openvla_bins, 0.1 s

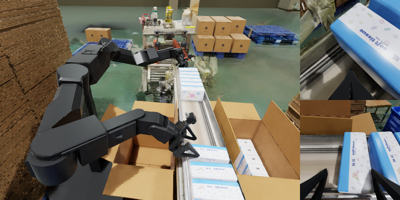R 160 165 609, 84 50 20, -11 53 -84, 78. L 295 -228 1351, 46 89 2, -72 39 -57, 0. Camera 933, 0 -83 -56

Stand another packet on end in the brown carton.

129 129 128 128 128 128 184 128 128 128 128 128 128 0
